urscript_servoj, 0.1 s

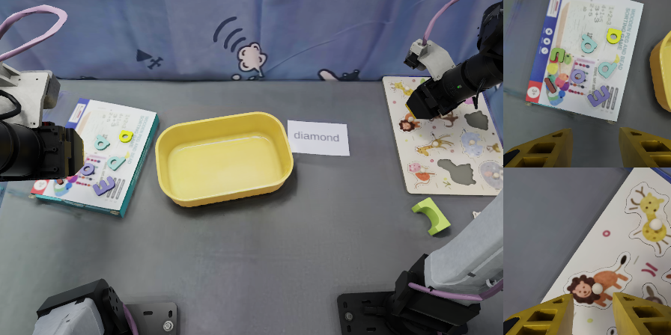R joints -23 109 77 -47 -17 -55, 375 -334 64, 27 20 -94, 56 -83 -1, 26. L joints 17 58 57 -66 7 15, 216 276 187, 42 0 -91, 1 -100 1, 32. Camera -25 33 625, 44 -5 -90, -5 -100 3
servoj([-0.3951, 1.9052, 1.3379, -0.8253, -0.2900, -0.9643]) # right
rq_move(184) # right
servoj([0.3041, 1.0094, 1.0011, -1.1483, 0.1265, 0.2657]) # left
rq_move(168) # left

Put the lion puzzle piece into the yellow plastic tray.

servoj([-0.4063, 1.9266, 1.3149, -0.7851, -0.2899, -0.9764]) # right
rq_move(186) # right
rq_move(167) # left
